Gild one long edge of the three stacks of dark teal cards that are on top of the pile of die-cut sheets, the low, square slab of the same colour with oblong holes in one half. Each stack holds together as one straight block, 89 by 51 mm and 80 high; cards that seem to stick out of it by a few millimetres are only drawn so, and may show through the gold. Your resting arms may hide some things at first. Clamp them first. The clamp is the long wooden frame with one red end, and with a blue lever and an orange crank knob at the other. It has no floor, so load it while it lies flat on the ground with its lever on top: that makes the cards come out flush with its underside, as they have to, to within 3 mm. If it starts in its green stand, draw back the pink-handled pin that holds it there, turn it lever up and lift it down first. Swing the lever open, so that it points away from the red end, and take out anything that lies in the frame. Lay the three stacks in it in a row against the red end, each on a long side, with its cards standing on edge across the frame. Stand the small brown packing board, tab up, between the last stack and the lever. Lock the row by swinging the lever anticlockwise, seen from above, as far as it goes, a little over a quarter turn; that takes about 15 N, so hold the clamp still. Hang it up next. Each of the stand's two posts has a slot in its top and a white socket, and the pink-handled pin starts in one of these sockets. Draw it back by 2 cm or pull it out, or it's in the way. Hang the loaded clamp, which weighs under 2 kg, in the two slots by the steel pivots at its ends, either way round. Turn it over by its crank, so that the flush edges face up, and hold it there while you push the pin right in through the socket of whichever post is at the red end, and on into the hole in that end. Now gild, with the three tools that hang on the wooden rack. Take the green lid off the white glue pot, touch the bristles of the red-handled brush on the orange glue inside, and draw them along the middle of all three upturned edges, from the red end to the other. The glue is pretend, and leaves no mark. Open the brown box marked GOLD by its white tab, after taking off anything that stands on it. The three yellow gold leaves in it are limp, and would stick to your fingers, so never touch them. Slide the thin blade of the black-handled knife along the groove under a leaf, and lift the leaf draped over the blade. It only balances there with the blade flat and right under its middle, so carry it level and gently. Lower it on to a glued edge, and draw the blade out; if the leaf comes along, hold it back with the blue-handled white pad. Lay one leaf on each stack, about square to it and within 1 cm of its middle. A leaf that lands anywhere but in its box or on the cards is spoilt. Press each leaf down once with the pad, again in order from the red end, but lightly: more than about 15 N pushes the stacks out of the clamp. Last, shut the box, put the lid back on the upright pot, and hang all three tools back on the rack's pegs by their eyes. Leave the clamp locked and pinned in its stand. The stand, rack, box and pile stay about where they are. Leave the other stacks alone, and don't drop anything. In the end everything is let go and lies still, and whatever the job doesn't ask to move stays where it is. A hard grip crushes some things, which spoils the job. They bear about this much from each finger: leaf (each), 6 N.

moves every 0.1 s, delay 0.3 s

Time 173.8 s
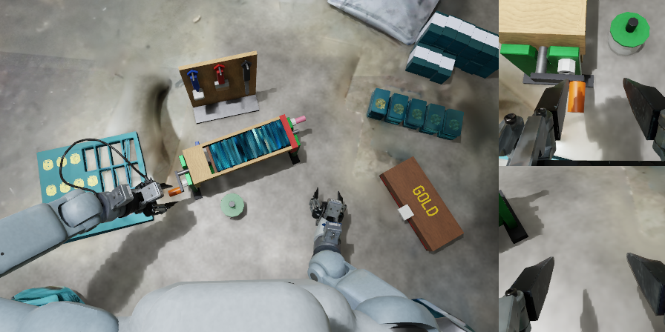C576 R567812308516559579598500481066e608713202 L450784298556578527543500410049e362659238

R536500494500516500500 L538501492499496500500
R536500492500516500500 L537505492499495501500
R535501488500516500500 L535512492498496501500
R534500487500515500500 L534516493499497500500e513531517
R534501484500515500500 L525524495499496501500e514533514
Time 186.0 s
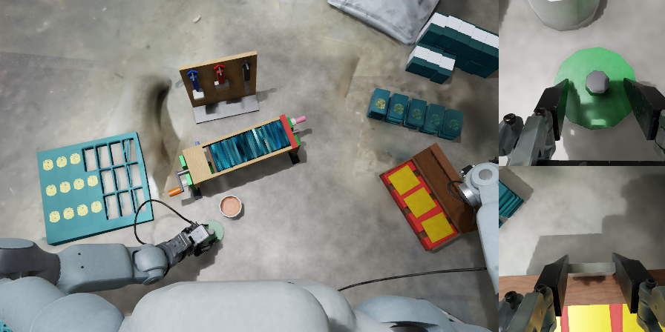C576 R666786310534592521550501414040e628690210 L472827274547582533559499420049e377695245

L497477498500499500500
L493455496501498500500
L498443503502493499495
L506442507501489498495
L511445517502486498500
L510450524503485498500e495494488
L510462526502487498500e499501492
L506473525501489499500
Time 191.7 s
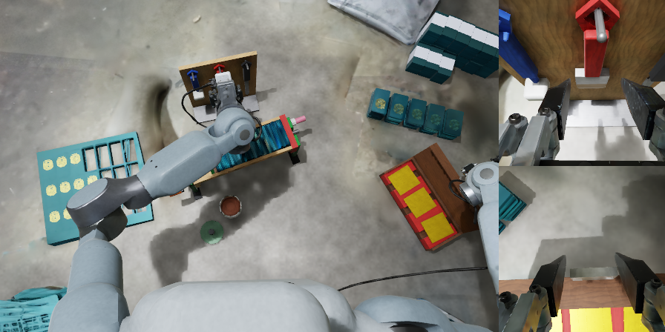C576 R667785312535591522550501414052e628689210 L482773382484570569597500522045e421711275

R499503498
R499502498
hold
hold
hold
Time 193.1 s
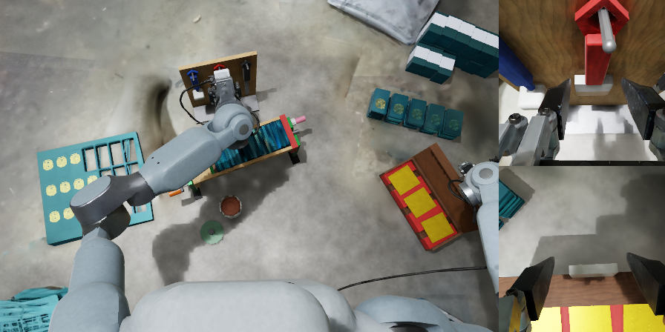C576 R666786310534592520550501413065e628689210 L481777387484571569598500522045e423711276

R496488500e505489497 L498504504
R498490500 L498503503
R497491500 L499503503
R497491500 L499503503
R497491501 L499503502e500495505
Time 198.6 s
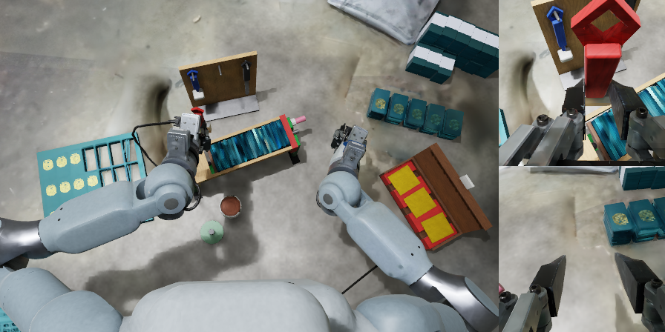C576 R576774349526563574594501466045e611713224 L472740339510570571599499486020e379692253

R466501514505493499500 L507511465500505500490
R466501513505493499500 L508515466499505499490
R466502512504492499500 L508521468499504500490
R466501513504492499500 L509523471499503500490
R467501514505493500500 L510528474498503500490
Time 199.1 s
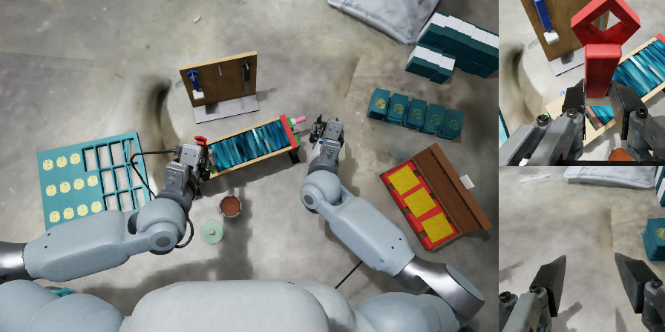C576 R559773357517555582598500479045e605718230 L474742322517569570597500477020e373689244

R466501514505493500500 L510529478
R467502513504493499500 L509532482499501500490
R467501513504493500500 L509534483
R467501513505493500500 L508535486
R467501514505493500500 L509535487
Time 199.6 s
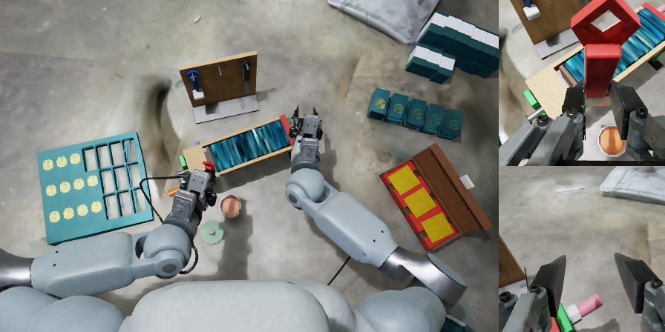C576 R542773364506547588600500493045e599721236 L478754310520570569596500472020e374692239

R466502513504493500500 L509535490
R467501514504493500500 L508535490
R467501514505492500500e488501518 L508535491e511517491
R468501514505493500500e488500519 L508535490e512517490
R471501513504494500500 L507532492
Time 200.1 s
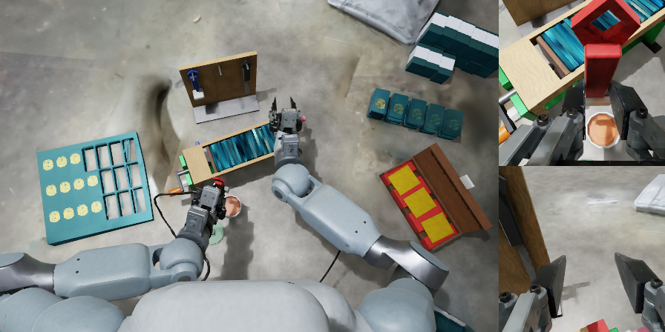C576 R525773372495539592600500506045e592724243 L483771303521570568596499471020e379700237

R473500510503494500500 L505527494
R480501508503495500500 L504522495
R489501505 L502513497
R491502504501498500500 L502510497
R489500504 L503509498
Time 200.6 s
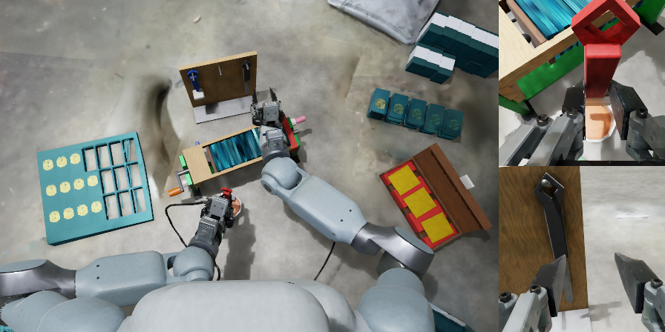C576 R510773378484532593598499518045e586724250 L487786299521570568596499471020e384708235

R489500504501498500500 L503510497
R490500503 L502508499
R493501503501498500500 L501507499
R492500503 L501507499
R493501503501499500500 L502507498
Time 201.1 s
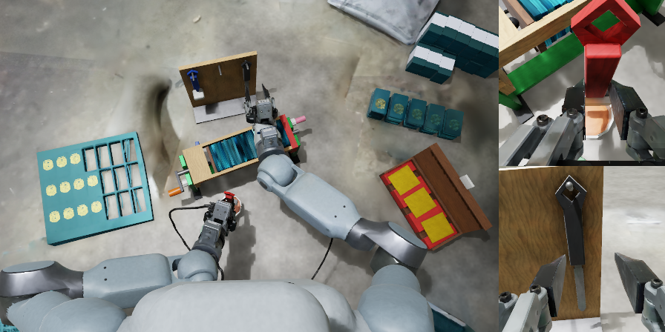C576 R505773381480530593598499521045e583725253 L489792298521570568596500471020e387710234

R491500503501498500500 L502507499
R494500501 L501504499
hold
hold
hold
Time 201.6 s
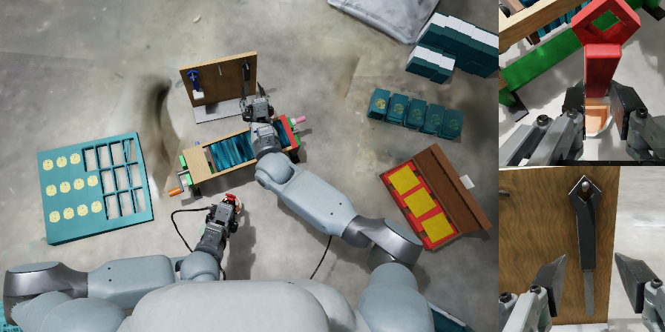C576 R502773382477528593597498524045e582725254 L489795297521570568596500471020e388712234

hold
L500502501
L500505501
L500506500
L499506500
L499507500
L499506500
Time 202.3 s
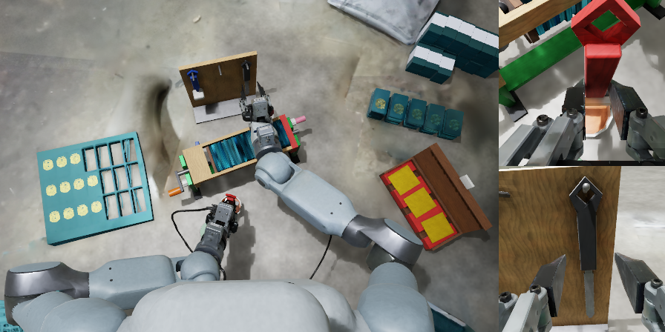C576 R502773382477528593597498524045e582725255 L489796297521570568596500472020e389712234

L500507500
L500507500
L499506500
L499506500
L500507501
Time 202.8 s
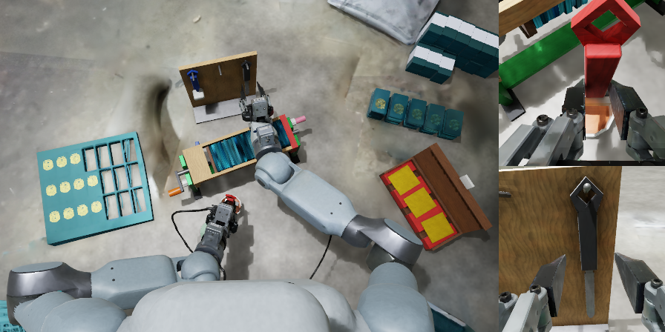C576 R502773382477528593597498524045e582725255 L489800297521570568596499472020e389713234

L500507500
L499506500
L499507500
L500506500
L500505500
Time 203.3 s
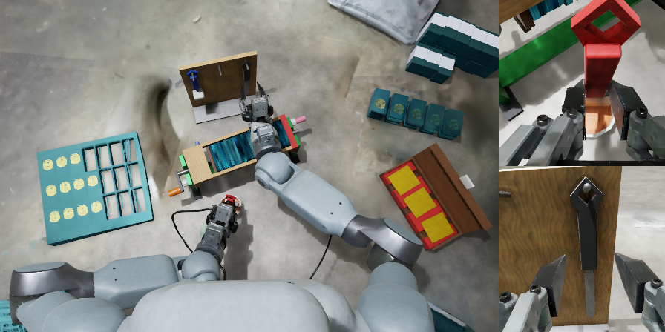C576 R501773382477528593597498524045e582725255 L489803297521570568596500472020e390714234

L500504500
L500504500
L500504500
L500505500
L500505500
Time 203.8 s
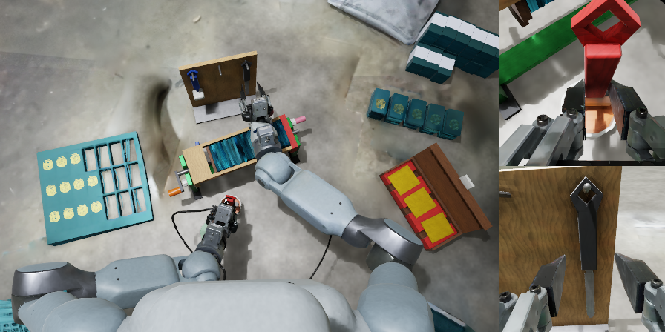C576 R501773382477528593597498524045e582725255 L489805297520570568596500472020e391714234

L500504499
L500500500
L500500500
hold
hold
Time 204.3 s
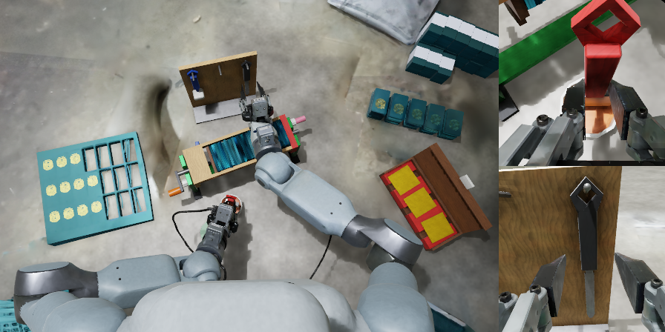C576 R501773382477528593597498524045e581725255 L489806298521570569596499472020e392715234

hold
R498503511
R495506521499499500500
R497504521 L499491500
R502502515 L499483499
R501503509 L500479501
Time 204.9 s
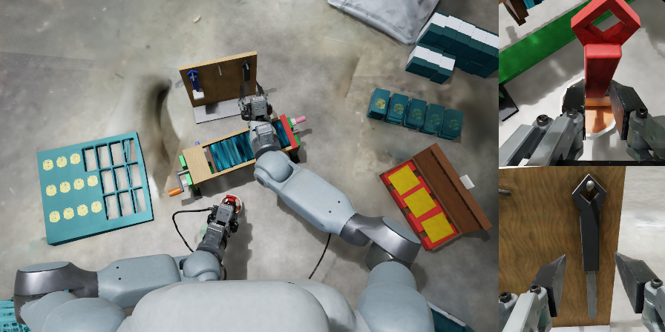C576 R500774384476529593597499525045e580725256 L489806298521570568596499472020e391714234

R500502508 L500482502
R500501507 L499486502
R501501506 L499488502
R501501505e501496508 L500490501
R501501505499500501500e502495508 L500491502
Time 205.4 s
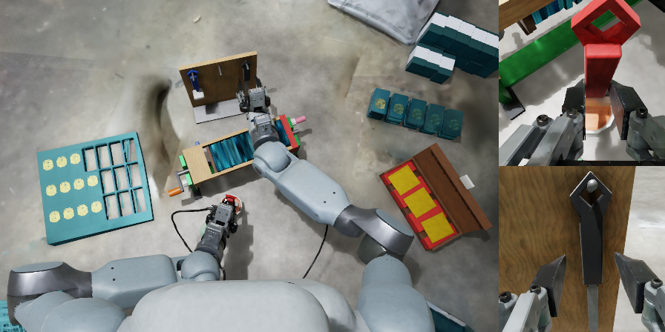C576 R499775390476529593597498525045e577724260 L489800297521571568596500471020e389713234

R501500505 L499491502
R502501505 L499490502
R501502503 L499493502
R500501502500500500460 L500496502
R501500501500500500460 L499498502
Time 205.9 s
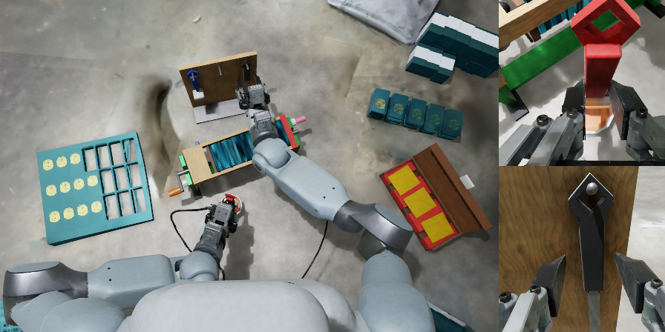C576 R499775392476530592597500525045e576723262 L489796297521571568596500471020e388711234

R501500501500500500466 L499498502
R501500501500500500481 L499499502
R501500501500500500481 L499499502
R501500500500500500481
hold
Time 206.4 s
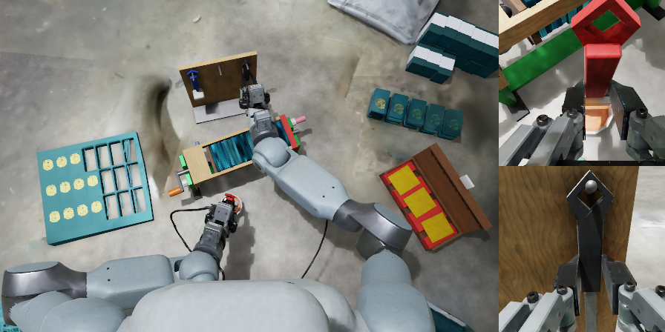C576 R499776393476530592597500526020e576723263 L489795297521570568596499471020e388711234

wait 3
R501497500
R501495499500501499490
R502494494
R502494488
R504494478
R505492471
R504490468
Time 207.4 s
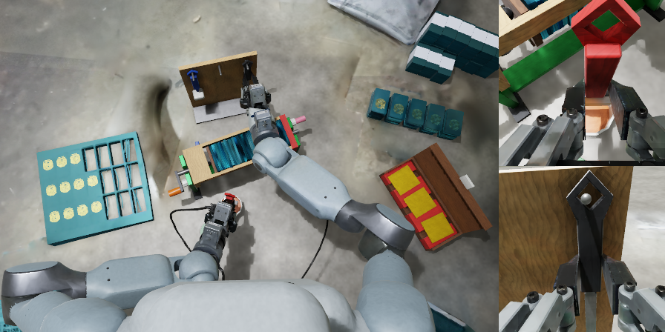C576 R500774391477530593597499524020e578723262 L489794297521570568596500472020e388711234

R504490468
R507481480502493498490
R512473493503487494490
R515473502503490494490e535476507
R513470501504489494490
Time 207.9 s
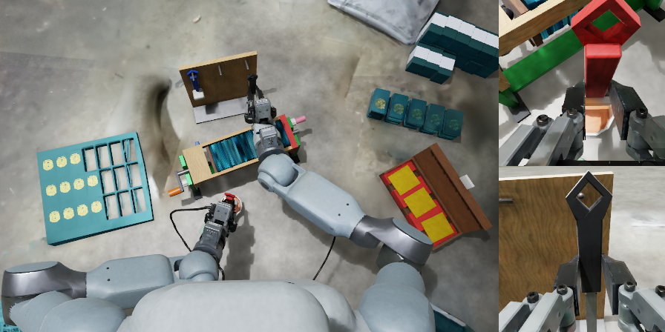C576 R503769378476530592596498526020e588721255 L489794297521570568596499472020e388711234

R512470497504485493490
R514477500503490494490
R514478499503490493490
R514476493503485491490
R525477494503484489490
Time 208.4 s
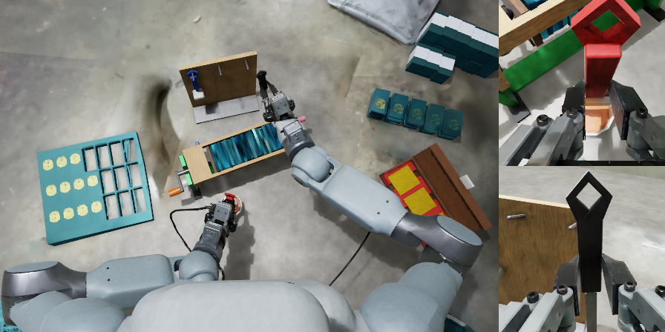C576 R512757377460530587588485545020e607708255 L489794297521570568596500472020e388711234

R523480491503484489490
R523488487502484488490
R523493485502484488490
R523499483501485488490
R523504480500486488490
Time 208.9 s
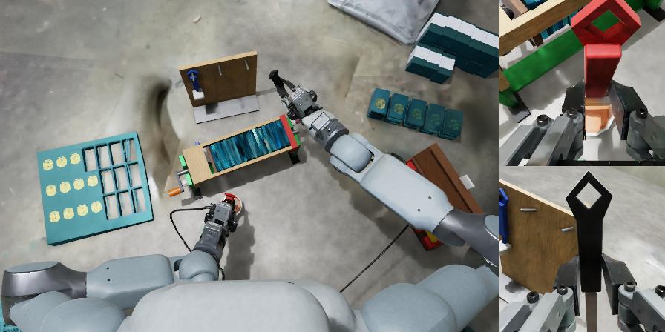C576 R521748372444536575568469566020e621693253 L489794297521570568596500472020e388711234

R523508478500486487490
R523509477500487486490
R523509477499487486490
R523508476498487486490
R524506477498488486490
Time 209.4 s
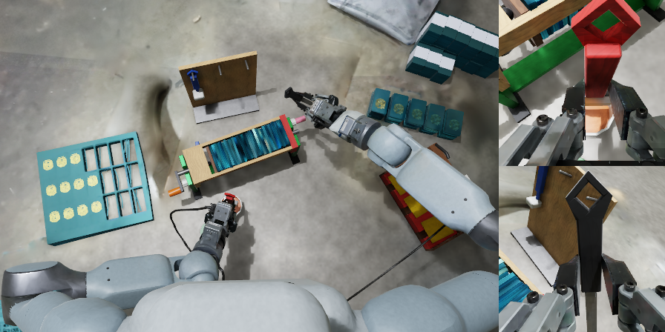C576 R533751361436550558539457581020e630679249 L489794297521570568596500472020e388711234

R523506476498488485490
R519504480499490487490 L497485503
R515501484499492490490 L494471506500501500490
R514502485498493490490 L495462509
R508501491499496493490 L498474505
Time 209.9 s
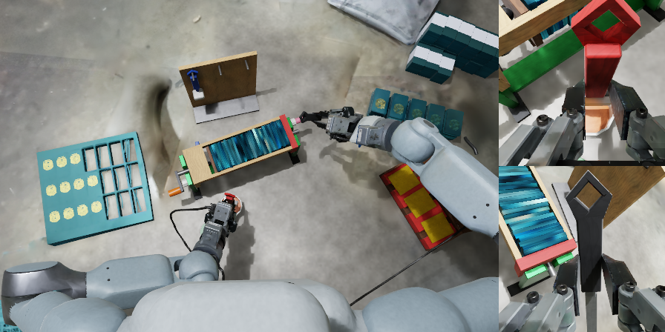C576 R545756348441569541508454589020e634670246 L488794297520570568596500472020e387710234

R508500490499496493490 L499474506
R512502485498494491490 L497470507
R514501485498494490490 L498462513
R508500491499496493490 L501474508e496495498
R507501490499496494490 L502475510e498498499
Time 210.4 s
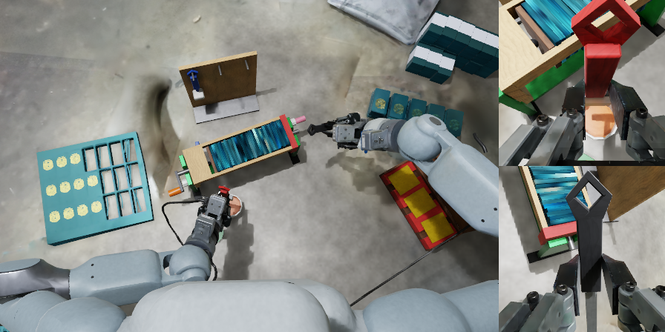C576 R552757341449580532491458590020e636666244 L485780301521571568596500471020e382705235

R511505486498495491490 L502473512
R514506484498495490490 L503465518
R507503490499497494490 L504475513
R509508487499497493490 L507478515
R513513481498495489490 L510477518500502500490
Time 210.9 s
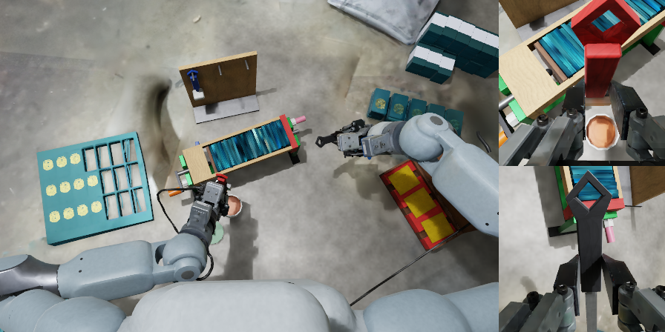C576 R558759334460588525477464590020e636663243 L485766306521571568596500471020e380702237

R509510483498496492490 L509478518
R508512484498496493490 L511482519
R514519480498496490490 L515484521
R513525476497496490490 L519482528
R510527474497496491490 L520486529
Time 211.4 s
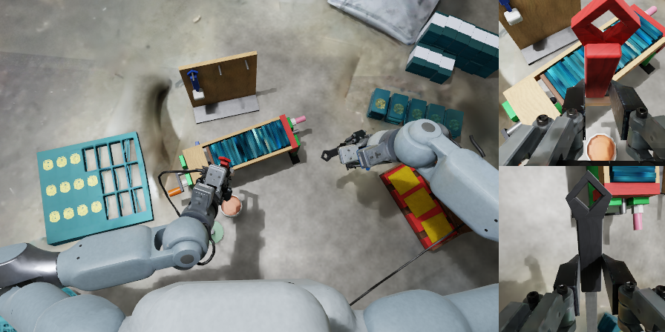C576 R564764326471594520466471590020e637662242 L488756314521570568595500470020e382703243

R510528475498497491490 L522491528
R509528475498497492490 L521493529501501500490e519502531
R507529476497497493490 L522496528e518498533
R507530478498498494490 L523498527
R508531478498498494490 L526504524500501500490
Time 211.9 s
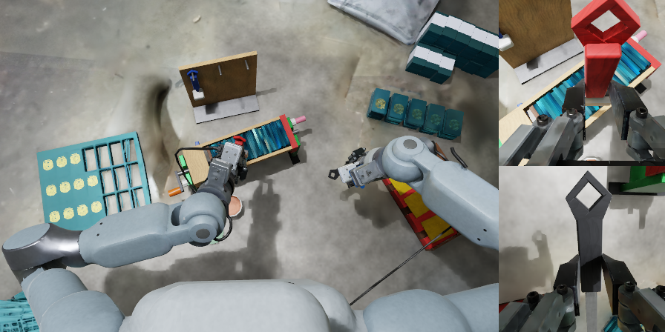C576 R571776316488598516457480588020e636664242 L498750327522570568595500469020e393708253

R509532477498498493490 L526508523
R508531478498499493490 L526513520e522497527
R508531478498499493490 L527516517e521495526
R509531478498498493490 L526519515500502501490
R508531477498498494490 L526522513
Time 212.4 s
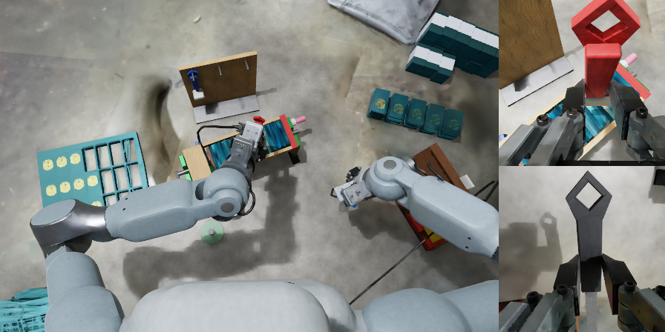C576 R575791306499599513452489587019e635668244 L510750339523569568595499469020e404710266

R505520485498499497490 L514515507
R505517487498500497490 L513513505
R506518489499499496490 L516514507e514498512
R504520485499499496490 L517515506e515497512
R503512491 L509509504
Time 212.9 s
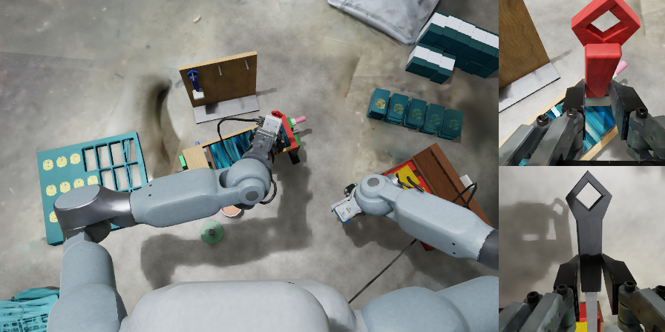C576 R579804297509599510449496586019e633674246 L521758346523570568595500467020e414710273

R502510493499499498490 L506509502
R503510494500499497490 L506510501
R502510492 L505511500
R502509492499500498490 L505510498
R502508495 L505509498
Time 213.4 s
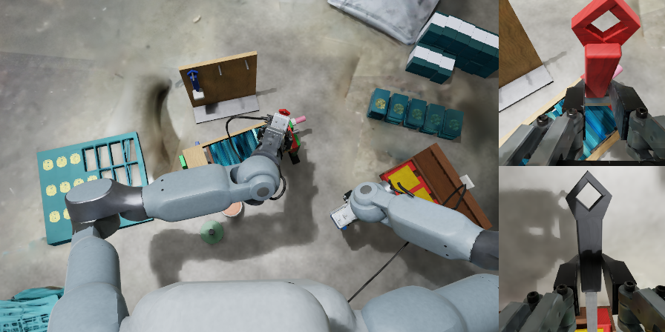C576 R581810293514599509448499585019e631677247 L526763349523569568595500467020e419709276

R501507495 L505509499e504498504
R502507495499499498490 L505508499e503498504
R502507495 L505507500
R500505497e499507495 L504504499
R501502499e500505494 L502503498
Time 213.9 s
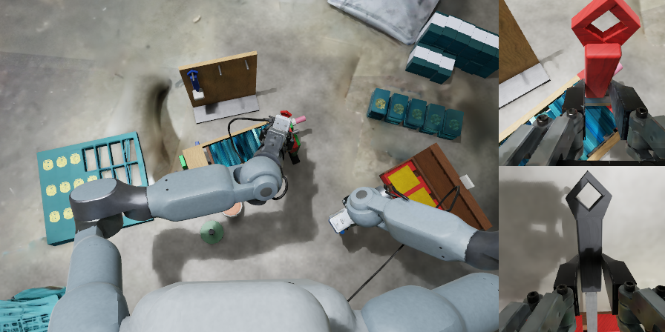C576 R582814290517598508448501585019e630679248 L528767349523570568595500468020e420710277

L502502498
L502501498
L502501498
L502501498
L502501498
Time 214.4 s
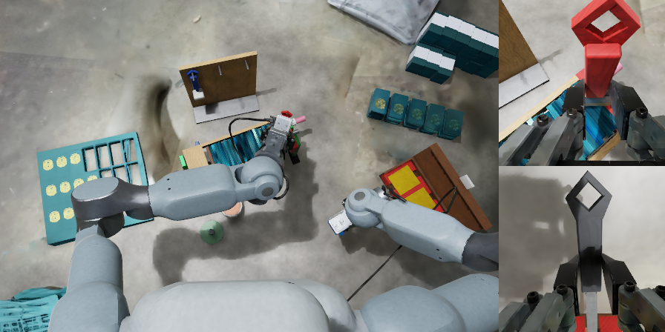C576 R582815289518598508447503585019e630681247 L528768349523570568595500467020e421710277

L502501498
L501501499
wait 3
L500503500
L500505500
L500505500
L500504500
L500503501
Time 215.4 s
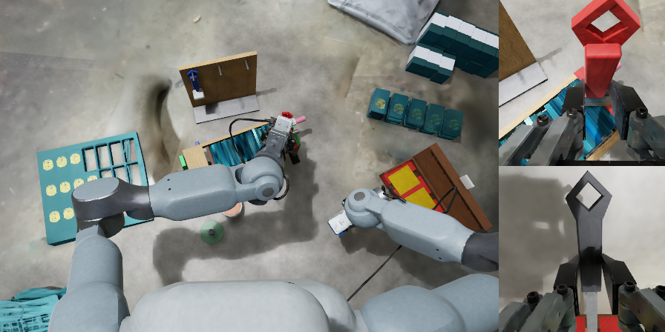C576 R582815289518598508447503585019e630681247 L529769349524570568594500467020e421710277

L500503500
L500502500
L501502500
L501502501
L500500500
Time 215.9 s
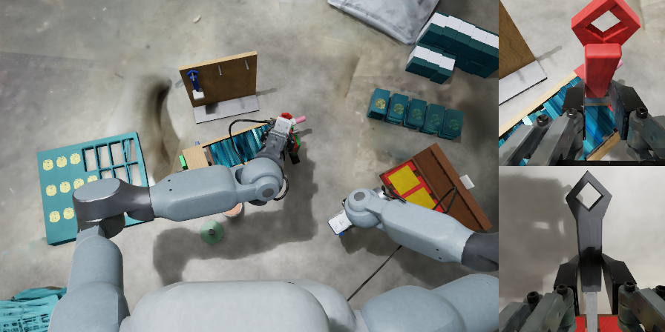C576 R582815289518598508447503585019e630681247 L528771349524570568594500467020e422710277

L500500500
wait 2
L499501500
L498501499
L490501496
L483501493
L479501492
L480501491
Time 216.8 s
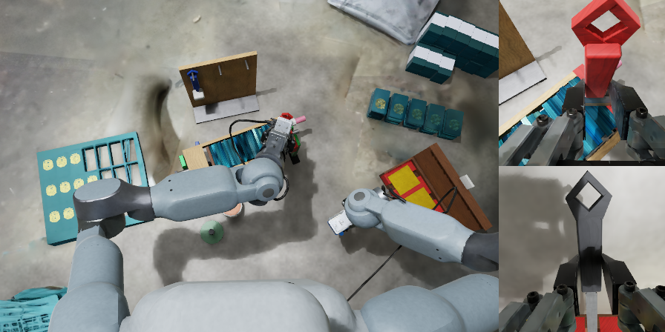C576 R582815289518598508447503585019e630681247 L528771349524570568594500467020e421710277

L480501491
L481501491
Re500504495 L480501491
Re500504494 L480501490
L480501490
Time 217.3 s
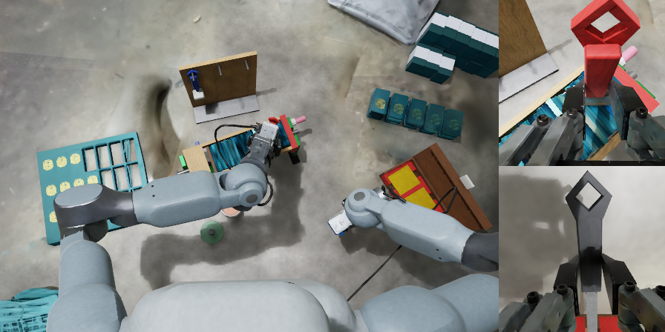C576 R582815289518598508447503585019e630681247 L519771346524570568594500467020e412708273

L481501491
L480501491e483499485
L480501491e483499484
R502508501 L480501491
R503517502 L479501491
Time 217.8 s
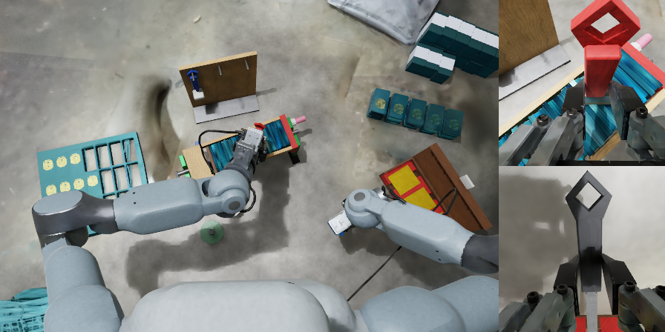C576 R582816289518598508447503585019e630682246 L509771342524569568594500467020e403706269

R508518504 L479501491
R512514505 L480501491
R519507509 L480501491
R522503512 L480501491
R525500516 L480501491
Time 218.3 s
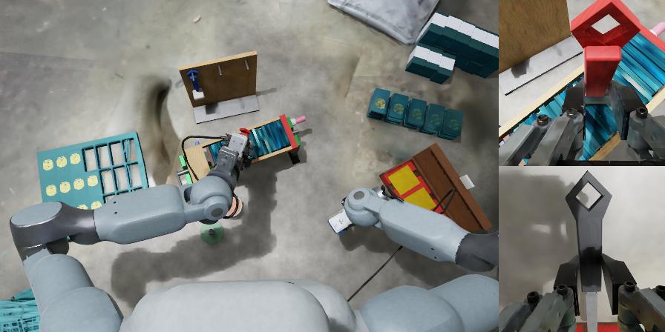C576 R584821291517598508447502585019e629685246 L499771338524569568594500467020e394703263

R525499516 L480502491
R524498516 L480502491
R524498516 L480501490
R522499516 L481501491
R519499513 L484502492e489494485
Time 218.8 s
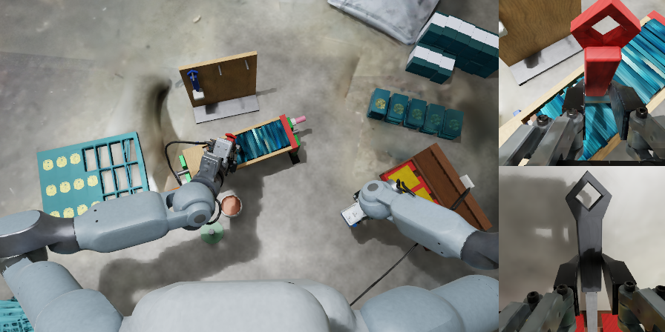C576 R594822296517598507447503585019e629683246 L490771335524569568594500467020e386699257

R516499511 L487502494e491496487
R510499507 L491501496
R508498506 L492502496
R507499505 L492502496
R509499507 L491502497
